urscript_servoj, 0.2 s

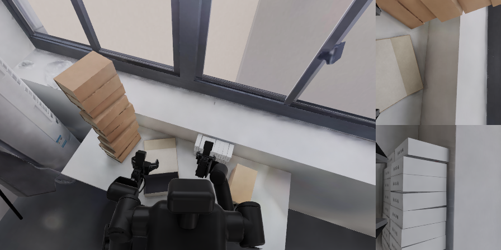R joints -3 -2 18 -126 -64 62 -84, 418 -102 166, 65 -17 -74, -25 -97 0, 72. L joints 21 13 11 -161 23 80 6, 359 235 221, 81 -9 -58, -13 -99 -4, 107. Camera -84 15 1325, 52 0 -85, 5 -100 3
servoj([-0.0467, -0.0338, 0.3105, -2.2059, -1.1241, 1.0825, -1.4596]) # right
rq_move(83) # right
servoj([0.3698, 0.2266, 0.1962, -2.8106, 0.4093, 1.3923, 0.0993]) # left
rq_move(0) # left

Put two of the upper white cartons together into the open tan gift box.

servoj([-0.0538, -0.0625, 0.3223, -2.1558, -1.0799, 1.0418, -1.3956]) # right
